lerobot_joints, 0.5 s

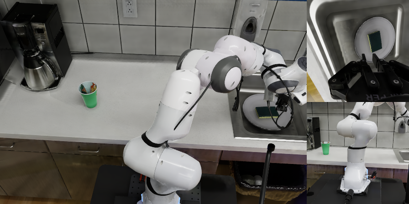R joints -19 37 -33 -100 43 136 18, 490 -512 80, 26 -3 -96, 96 -12 27, 24. Camera -498 -28 1121, 68 7 -73, 10 -100 0
{"j1.pos": -19.4, "j2.pos": 36.6, "j3.pos": -33.3, "j4.pos": -100.1, "j5.pos": 43.3, "j6.pos": 136.3, "j7.pos": 18.4, "grip.pos": 28}

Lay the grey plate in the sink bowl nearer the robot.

{"j1.pos": -19.3, "j2.pos": 37.2, "j3.pos": -33.8, "j4.pos": -99.2, "j5.pos": 42.3, "j6.pos": 135.2, "j7.pos": 20.0, "grip.pos": 28}
